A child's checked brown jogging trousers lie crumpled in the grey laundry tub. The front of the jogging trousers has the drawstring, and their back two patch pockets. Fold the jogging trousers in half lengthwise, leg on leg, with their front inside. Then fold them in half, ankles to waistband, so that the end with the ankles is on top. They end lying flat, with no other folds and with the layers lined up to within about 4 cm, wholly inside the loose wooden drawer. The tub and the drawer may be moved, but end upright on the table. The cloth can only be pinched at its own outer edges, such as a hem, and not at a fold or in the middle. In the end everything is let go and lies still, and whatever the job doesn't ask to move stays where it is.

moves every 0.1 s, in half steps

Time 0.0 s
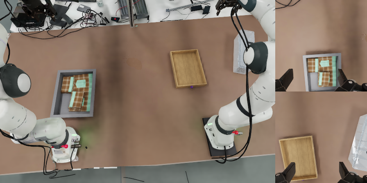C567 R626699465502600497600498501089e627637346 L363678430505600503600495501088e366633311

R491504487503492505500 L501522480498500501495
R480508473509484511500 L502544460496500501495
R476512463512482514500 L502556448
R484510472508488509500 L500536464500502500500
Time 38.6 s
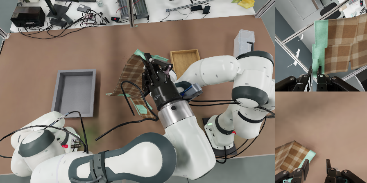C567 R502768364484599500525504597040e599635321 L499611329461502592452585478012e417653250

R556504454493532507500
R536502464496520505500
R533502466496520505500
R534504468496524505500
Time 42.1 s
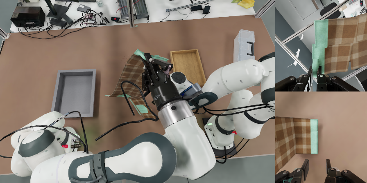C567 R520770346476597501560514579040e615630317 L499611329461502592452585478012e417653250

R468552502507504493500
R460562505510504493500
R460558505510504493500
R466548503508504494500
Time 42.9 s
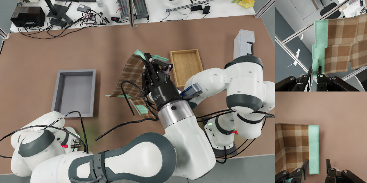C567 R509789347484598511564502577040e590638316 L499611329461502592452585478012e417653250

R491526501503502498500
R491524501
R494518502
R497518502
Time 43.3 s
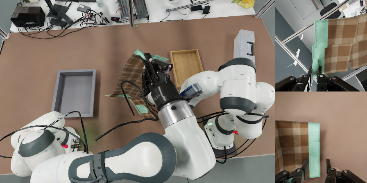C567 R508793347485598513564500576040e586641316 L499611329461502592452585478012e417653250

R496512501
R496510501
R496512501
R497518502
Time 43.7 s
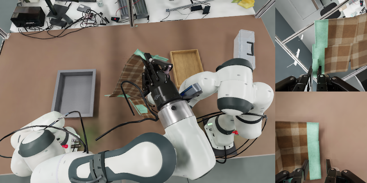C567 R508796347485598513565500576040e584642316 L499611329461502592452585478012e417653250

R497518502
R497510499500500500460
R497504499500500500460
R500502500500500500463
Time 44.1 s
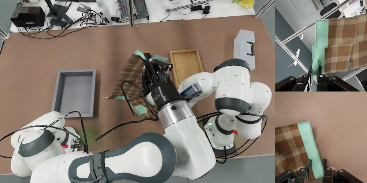C567 R508797347484598513565500576023e583643316 L499611329461502592452585478012e417653250

R503504501500500500473
R498506497500498500482
R497506502500500500486
R499504503500500500487
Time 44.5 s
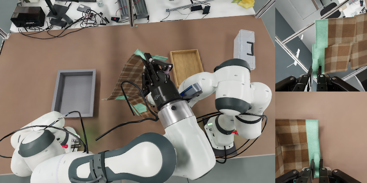C567 R508797347484598513565501576013e583643316 L499611329461502592452585478012e417653250

R501504502500500500487
R501504502500500500487
R501504502
R501504502
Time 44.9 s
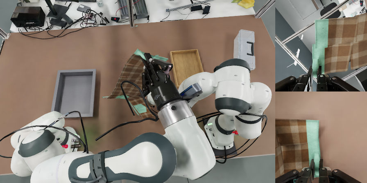C567 R508797347484598513565501576013e583643317 L499611329461502592452585478012e417653251

R501504502
R501504502
R501504502
R501504502
R501504502
R501504502
R501504502
R501504502
R501504502
R501504502
R501504502
R501504502
R501504502
R501504502
R501504502
R513486520499496498490 L499504506498500497490
R527466540499492498490 L495506511
R535448553500490500490 L493506514
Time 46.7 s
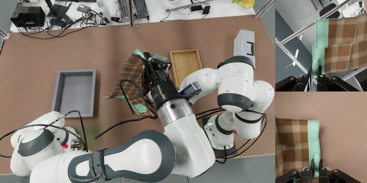C567 R511793353484598512562500579012e586641319 L499611330461504592453585477012e417653251

R524460529500494500490 L497504509497500499490
R522470522500494500490 L497504507
R522466533500490500490 L496504508498500497490
R532448551500490500490 L493506512
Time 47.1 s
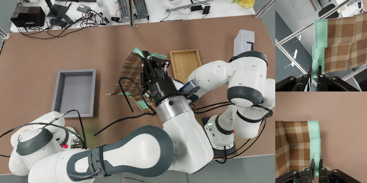C567 R516785361483598512557500582012e595637322 L498612332461505592455586476012e416652251

R527460533499494498490 L496504508
R520468523499494498490 L497506509497500499490
R523466531500492500490 L495506511496498498490
R532450548500492500490 L493506514
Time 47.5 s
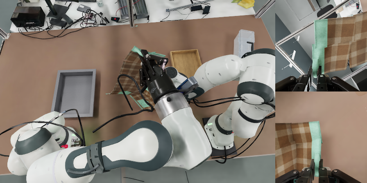C567 R520777369483598511553500584012e604633323 L497613334460508592456586474012e415651252

R525462531500494500490 L495504511
R519466526500492500490 L495506511499500498490
R518462534500490500490 L491508516
R528446549497492499490 L490508521498500497490
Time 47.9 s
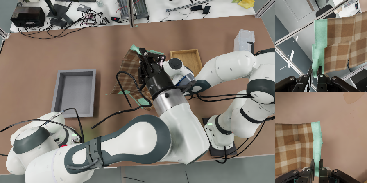C567 R525769376482598510549500587012e611631322 L495615337460509591457586473012e414650252

R518460531497494499490 L493504514
R512464526500492500490 L493504514498500497490
R510458534500490500490 L491510518496500498490
R518442548500490500490 L489514527495500496490
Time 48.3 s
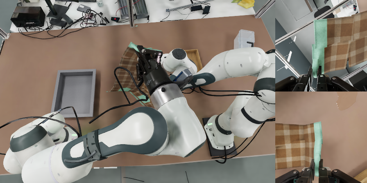C567 R528760384482598509543500590012e617630321 L493616341460512591459586471012e412648253

R514458532499492498490 L492508520
R506464523500492500490 L491508518495498496490
R504456531500490500490 L487512521494498494490
R509438547498488501490 L485514532493498493490
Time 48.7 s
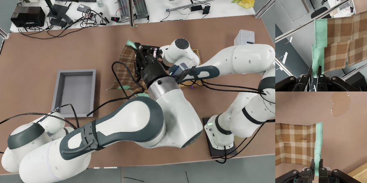C567 R529751392481598508537499593012e621629321 L491619346459516590462586467012e411646254

R510456529497492499490 L489508524495500496490
R502462525499492498490 L490510521495498496490
R498456530500490500490 L487514523494498494490
R500438543500488500490 L483516535493498493490
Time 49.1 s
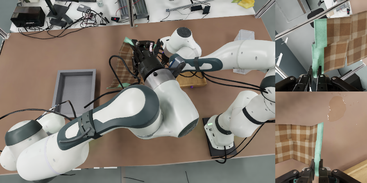C567 R529741399481598507531499595012e623629321 L488621351459521588465586463012e409645256

R503456529497492499490 L487510528495500496490
R498460523497492499490 L488510525495500496490
R497454531500488500490 L486514526496498493490
R497438543500488500490 L482518541493498493490
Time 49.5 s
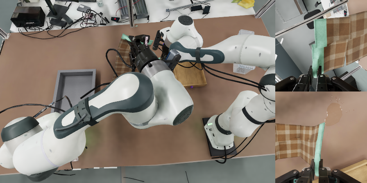C567 R529731406480598505524499597012e623629322 L485624358459526587469586459012e407642259

R499458527497492499490 L487512530495500496490
R497462524497492499490 L487512528497500495490
R495454532500490500490 L482516531496498493490
R496436541500488500490 L477520549493498493490
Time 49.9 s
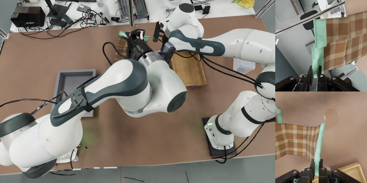C567 R528721413480598504518499598012e620630324 L481627365459531586473585456012e405640261

R499456527497492499490 L484512537494500494490
R495462525500492500490 L485512532494500494490
R492452532503490501490 L483516535493498493490
R494434538503490501490 L476524554489496491490
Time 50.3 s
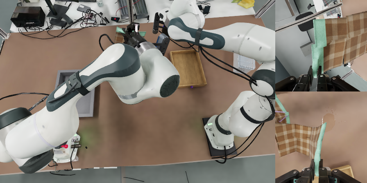C567 R526711419480598504511498599012e617630326 L477631373459538583477584451012e403638265

R498454526500492500490 L483514543493498493490
R495462525500492500490 L484514537494498494490
R491452530502490499490 L480518542493498493490
R491434537502490499490 L470526563491496489490
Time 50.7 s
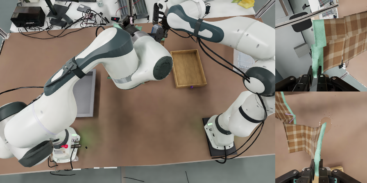C567 R525701426480598504505497600012e614632329 L473635383459544580483582446012e401636270

R494454523500494500490 L482516548492500491490
R493462522502494499490 L485514539493498493490
R493456526503490501490 L482516541493498493490
R491440533503490501490 L472522562491496489490
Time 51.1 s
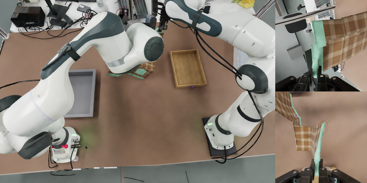C567 R523691431479598505499495600012e609634332 L468639394461551576488580441012e400635276

R496460522500494500490 L483516547493500493490
R493466522502494499490 L484512542493498493490
R489458524503490501490 L484516544493496493490
R488442529503488501490 L474520565489496491490
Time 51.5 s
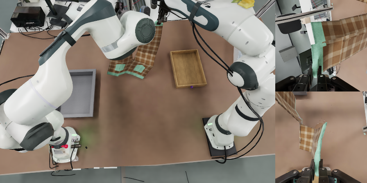C567 R520683437479598506494492600012e604637337 L464643404462558572494576436012e400634281

R494460521502492499490 L483514547493500493490
R492466520506496498490 L488510539494500494490
R489462524511496502490 L485514546494498494490
R490450528514496503490 L476520569492496491490
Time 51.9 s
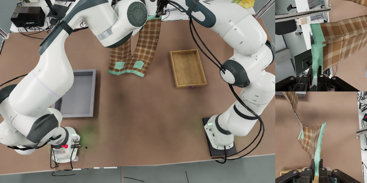C567 R518675442478597511490487599012e600640341 L459647415465564569499573432012e401635287

R496468519510498501490 L486512548494500494490
R493474519512500499490 L492508539495500496490
R488468522517500501490 L488510547495498496490
R487462523520500501490 L477514563495498496490
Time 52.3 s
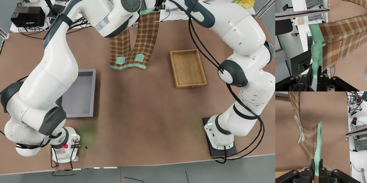C567 R515668447477595521489476597012e599641341 L455650426466567566502570429012e405638292

R490466521520500501490 L483512564496498493490
R489466524521500503490 L488512558494498494490
R496476515514500503490 L489510545
R495480511512500499490 L492508542497500495490
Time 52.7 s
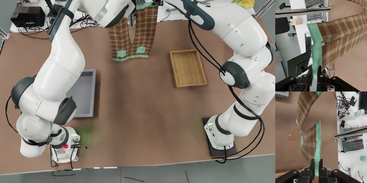C567 R513663451476591532489464593012e599640339 L452653437467571563505568426012e410641300

R494478516514502500490 L494504535497500495490
R492480513513502501490 L488506539
R497486509508500502490 L493508533496498498490
R502486511508500502490 L502504521
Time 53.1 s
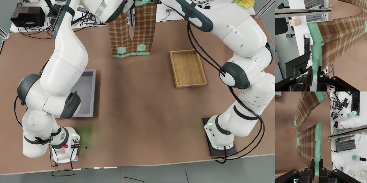C567 R511660454475588540490457590012e599640339 L450654443469573561507566425012e412644305

R501484509510500501490 L491502523
R499490503506500498490 L495504518499500498490
R499492503504500499490 L500502514
R502490506 L498502516498500497490
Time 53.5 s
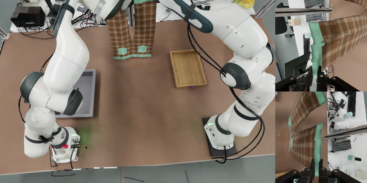C567 R510658455475587543490453588012e599639338 L449655447469574560508565424012e413646308

R502490506506500501490 L498504516
R501490504 L497502514
R501492502504500499490 L499502510
R503492501 L499502510
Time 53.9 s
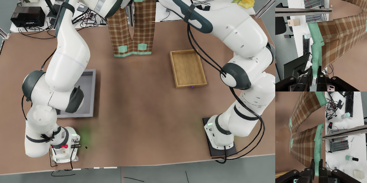C567 R510657456475585545490451587012e599639338 L449655449470574560508565424012e413647310

R503494501 L498500508
R504496502
R503496501
R503496501
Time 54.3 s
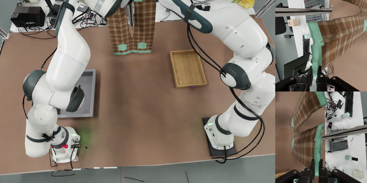C567 R509657456475585546490451586012e599639338 L449655450470574560508564424012e414647311

R503494501
R503498501
hold
hold
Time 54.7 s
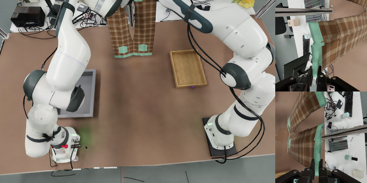C567 R510656456475585546490451586012e599639338 L449655450470574560508564424012e414647311

hold
hold
hold
hold
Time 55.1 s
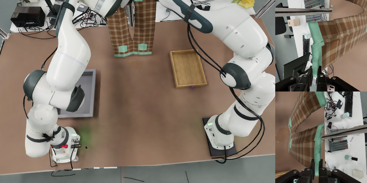C567 R510656456475585546490451586012e599639338 L449655450470574560508564424012e414648311

hold
hold
hold
hold
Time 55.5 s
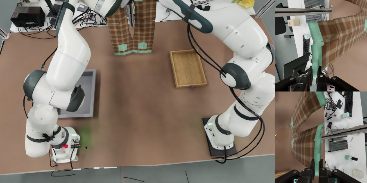C567 R510656456475585546490451586012e599639338 L449655450470574560508564424012e414648311

hold
hold
hold
hold
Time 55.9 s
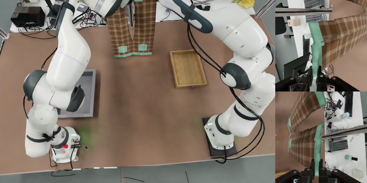C567 R510656456475585546490451586012e599639338 L449655450470574560508564424012e414648311

hold
hold
hold
hold
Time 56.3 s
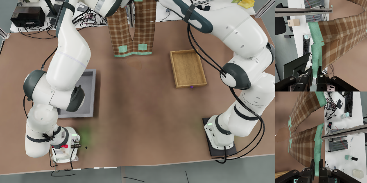C567 R510656456475585546490451586012e599639338 L449655450470574560508564424012e414648311

hold
hold
hold
hold
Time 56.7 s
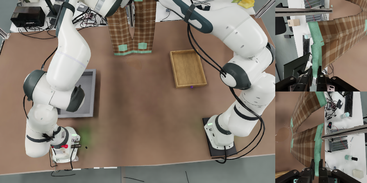C567 R510656456475585546490451586012e599639338 L449655450470574560508564424012e414648311

hold
hold
hold
hold
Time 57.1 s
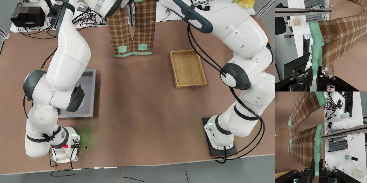C567 R510656456475585546490451586012e599639338 L449655450470574560508564424012e414648311

hold
hold
hold
hold
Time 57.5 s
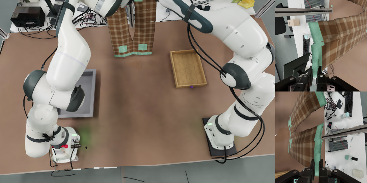C567 R510656456475585546490451586012e599639338 L449655450470574560508564424012e414647311

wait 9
R502508482494500502490 L502510482492500498490
R503514465488500501490 L503518465484500498490
R504518452483500499490 L505520453483500499490
R503518455483502499490 L505518456484500498490
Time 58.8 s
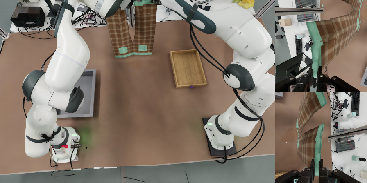C567 R511659449476589538490458590012e601638336 L449659442470580552509556418012e413646310

R505528449483500499490 L506528448484500498490
R506534441486500500490 L505534442484502498490
R505522456491500501490 L503524457490502499490
R505520461490500499490 L501522461484500498490
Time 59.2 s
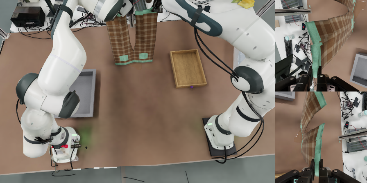C567 R512665439476592530490467594012e606635332 L450664432471586543509547412012e411643305

R505528453482502498490 L501530454476498497490
R504538437479500497490 L507536442472500497490
R505532439483500499490 L509532441474500498490
R506526455488500501490 L506524458482500498490
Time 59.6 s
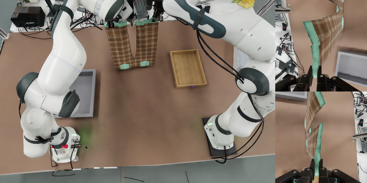C567 R513672427478596518490479597012e609633330 L451672420473593526510530405012e411643306

R506526455488500501490 L504524459483500497490
R503532447486500500490 L506532448481500496490
R502532446487500499490 L506532448482500498490
R505530449487502499490 L507532450482500498490
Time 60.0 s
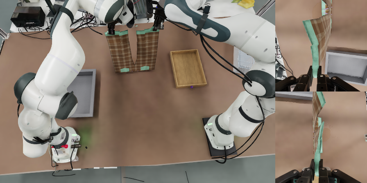C567 R514678417478597509490488599012e613632327 L453678410474596514510517402012e410642304

R505534446486502500490 L506538443479500497490
R505534449487500499490 L505534449482500498490
R503532450493500500490 L506534451489500498490
R502536446496500501490 L505538446491500497490
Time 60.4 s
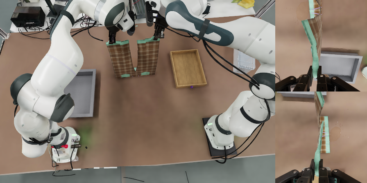C567 R515686406479598502490496599012e617630324 L454685399476597502510504401012e407640301

R505538446496500501490 L505540449492500498490
R507538452506502501490 L502540453503500501490
R505540453513502501490 L504542452514500503490
R505540449516500502490 L506544448516500502490
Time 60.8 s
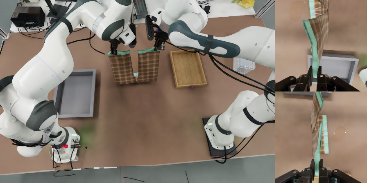C567 R516694395479598506489491599012e626628318 L455693388475597505511508401012e395634296

R507542452514500503490 L499544455514500500490
R507542457514502503490 L498544458514500500490
R505546453514502503490 L507548450514502500490
R504544452516500502490 L505546453517502501490
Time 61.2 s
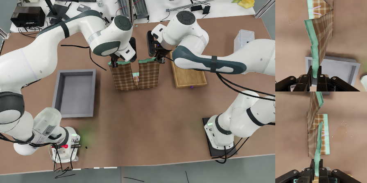C567 R517703385477596516489481598012e635628312 L455703378474596514511517402012e375631302

R505544453516500502490 L507544452517500501490
R505544453514502503490 L507546450514500500490
R506542455514502503490 L505546456514502500490
R509544456516502502490 L506544455517502501490
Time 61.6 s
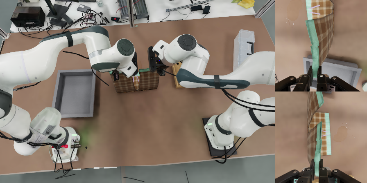C567 R518713374476594526489471595012e640629307 L457712368473593524510527404012e367631305

R507546452516502502490 L507546450517500501490
R505546453514502503490 L507546450516500499490
R506544458514502503490 L507546452516502499490
R507544457516502502490 L506546451516502499490
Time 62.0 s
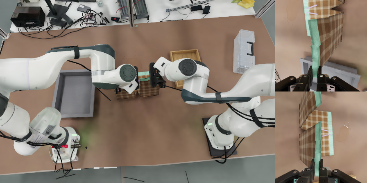C567 R520723364475590535490461592012e643629302 L458723358472590534510538408012e365631304

R504528473510502501490 L504528471510500501490
R502528474510502501490 L506528470510502501490
R503534469513502501490 L507534464513500498490
R505552449517500503490 L510550446516502499490
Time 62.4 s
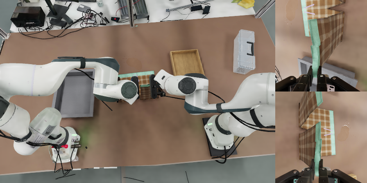C567 R521731355475587543490454588012e643630298 L458730349471587541510545411012e367631303

R503532469511502502490 L507534464512502499490
R502526477511502502490 L509528470512500499490
R500534467513502501490 L507536464512500499490
R503552447514502503490 L508552447516502502490
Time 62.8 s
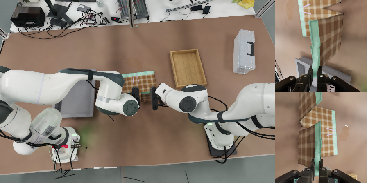C567 R522739347474582550491446584012e641630293 L459739341470583548509552415012e372630300

R502534470508502502490 L510534465513502501490
R498528475511500502490 L509528467512502499490
R498538465513500501490 L506536462511502498490
R502554448514502503490 L506552448514502500490
